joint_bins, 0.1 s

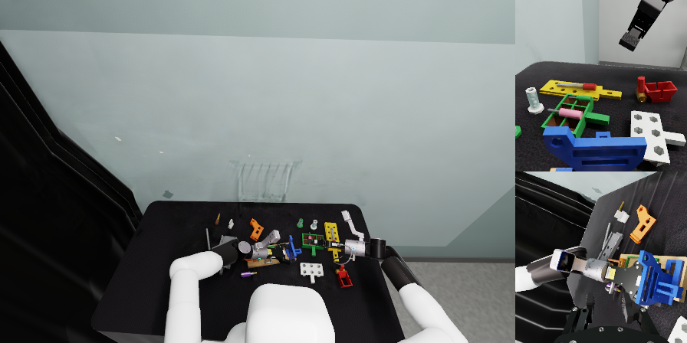R joints 49 59 -61 -77 100 47 39, 488 -167 205, 26 92 -30, 36 -38 -85, 33. L joints -70 16 121 -53 -82 -22 -28, 507 -92 48, 22 -90 -39, -97 -23 0, 60. Camera -79 65 1197, 70 2 -71, 5 -100 3

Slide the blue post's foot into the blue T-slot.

128 128 128 128 128 128 128 127 128 127 127 131 127 128 126 72
